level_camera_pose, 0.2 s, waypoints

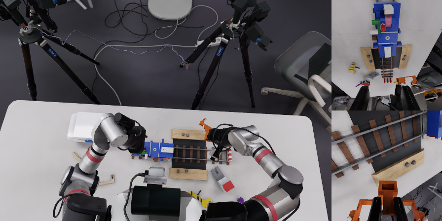R 230 1227 334, -37 91 20, -84 -42 33, 15. L -105 1084 274, 39 92 2, 9 -6 99, 44. Camera 1358, -1 93 37, 100 1 0
R558807334463591520416458533015 L474771318539592502509494599044

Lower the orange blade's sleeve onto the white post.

R542801330445582516440448560000 L480777319542591500501499600044
